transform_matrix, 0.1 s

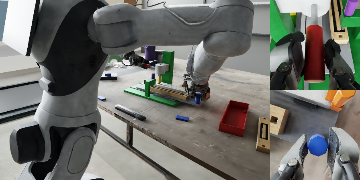R 469 -267 70, 56 28 -78, 45 -89 0, 26. L 491 109 147, 12 -94 -33, -99 -12 0, 24. Camera -370 -711 445, 64 68 -36, 73 -68 0
right matrix: 0.697 0.449 0.560 0.469 0.352 -0.894 0.279 -0.267 0.625 0.003 -0.780 0.070; gripper: 0.026
left matrix: 0.042 -0.992 0.116 0.491 -0.323 -0.124 -0.938 0.109 0.945 0.002 -0.326 0.147; gripper: 0.024

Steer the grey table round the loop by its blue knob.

right matrix: 0.697 0.456 0.554 0.463 0.355 -0.890 0.286 -0.235 0.623 -0.003 -0.782 0.070; gripper: 0.019
left matrix: 0.042 -0.992 0.116 0.490 -0.338 -0.124 -0.933 0.110 0.940 0.000 -0.341 0.141; gripper: 0.000
